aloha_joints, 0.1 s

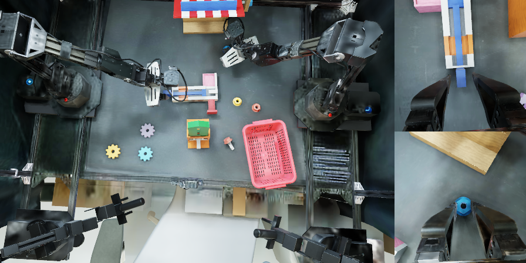R joints -21 12 44 81 -22 -55, 213 -113 21, 53 40 -74, 61 -79 0, 21. L joints 0 -2 45 6 21 -10, 11 113 50, 4 -43 -90, -100 -8 0, 35. Camera -311 -21 1048, 18 1 -98, 6 -100 0
[0.007, -0.042, 0.788, 0.110, 0.373, -0.177, 0.59, -0.362, 0.209, 0.766, 1.415, -0.376, -0.956, 0.36]

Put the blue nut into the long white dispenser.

[0.007, -0.018, 0.810, 0.123, 0.341, -0.201, 0.57, -0.365, 0.208, 0.765, 1.432, -0.368, -0.972, 0.20]
